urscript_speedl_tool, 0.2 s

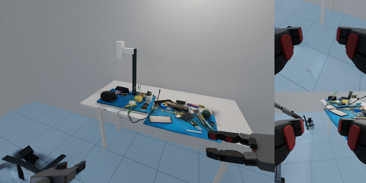R 391 542 492, -83 31 46, 49 0 87, 106. L -417 853 578, -1 66 75, 100 0 1, 106. Base. Camera 612, 1 44 90, 100 -2 0

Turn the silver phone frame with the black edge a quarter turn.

speedl(in_tool([0.000, 0.000, 0.000, 0.00, 0.00, 0.00]), a=5) # right
rq_move(0) # right
speedl(in_tool([0.000, 0.000, 0.000, 0.00, 0.00, 0.00]), a=5) # left
rq_move(0) # left
set_base([0.048, -0.019, 0.09])
